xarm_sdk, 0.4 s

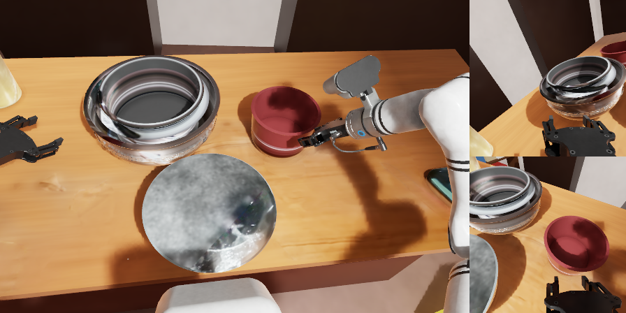R 484 -213 155, 51 29 -81, 56 -83 6, 47. L 473 345 177, 82 -40 -40, -54 -76 -36, 62. Camera 17 18 686, 61 -8 -79, -5 -100 6
right.set_servo_cartesian([484.2, -213.1, 154.9, 176.0, -35.7, 36.6])
right.set_gripper_position(643)
left.set_servo_cartesian([472.7, 345.2, 177.4, -138.3, -57.2, -72.5])
left.set_gripper_position(850)

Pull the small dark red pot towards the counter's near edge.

right.set_servo_cartesian([522.9, -140.5, 164.7, 178.1, -28.6, 47.7])
right.set_gripper_position(632)
left.set_servo_cartesian([508.5, 366.6, 187.5, -128.9, -42.9, -96.2])
